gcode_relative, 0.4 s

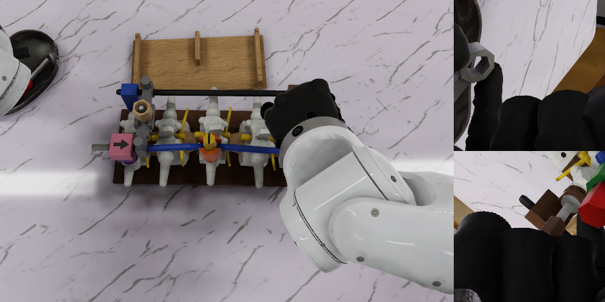R 380 -90 135, 0 -1 -100, -100 3 0, 25, tips -16 -125 207, -8 -155 200, -24 -125 103, -9 -127 94, 10 -120 89. L 549 436 80, -14 40 -91, 93 36 1, 19, tips 0 146 193, 2 165 187, -15 136 94, 0 135 82, 16 127 79. Camera 151 -2 700, 35 2 -93, 0 -100 -2

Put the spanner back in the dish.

T1 G91 G1 X0.0 Y0.0 Z0.0 A0.0 B0.0 C0.0 S29.4
T2 G91 G1 X8.6 Y10.2 Z-0.5 A5.1 B1.8 C1.5 S0.0
